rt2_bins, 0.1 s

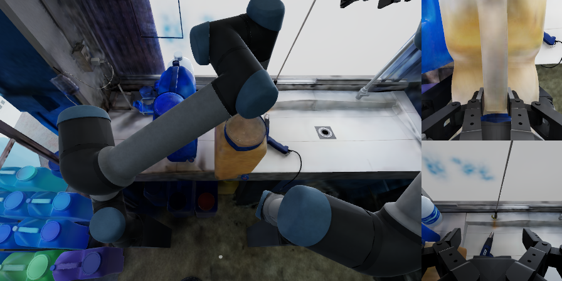R 427 -357 772, 67 0 -74, 0 -100 0, 85. L 332 -104 516, 0 0 -100, -3 -100 0, 27. Camera -85 15 1028, 48 -2 -88, -1 -100 1

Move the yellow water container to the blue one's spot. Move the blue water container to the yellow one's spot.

0 128 128 128 128 128 128 1 155 133 112 127 127 129 254
